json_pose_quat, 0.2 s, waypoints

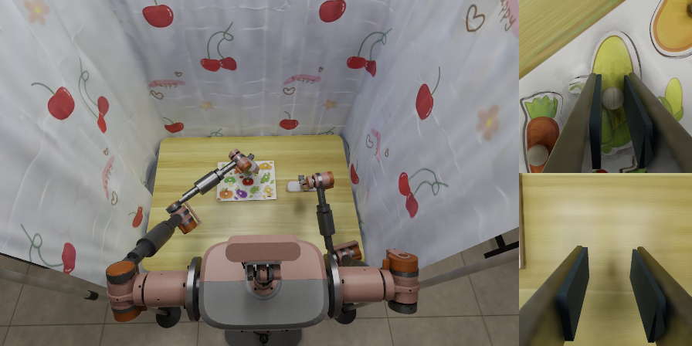R 488 -184 89, 35 1 -94, 0 -100 -1, 26. L 650 51 28, 31 -20 -93, -57 -82 -1, 13. Camera -122 6 1382, 48 0 -88, -2 -100 -1
{"right": {"position": [0.488, -0.184, 0.089], "rotation": [0.003, -0.984, -0.001, -0.176], "gripper": 0.026}, "left": {"position": [0.650, 0.051, 0.028], "rotation": [0.050, 0.938, -0.292, 0.181], "gripper": 0.013}}

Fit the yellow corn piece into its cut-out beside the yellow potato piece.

{"right": {"position": [0.489, -0.187, 0.090], "rotation": [0.002, -0.984, 0.000, -0.177]}, "left": {"rotation": [0.054, 0.938, -0.291, 0.179], "gripper": 0.008}}
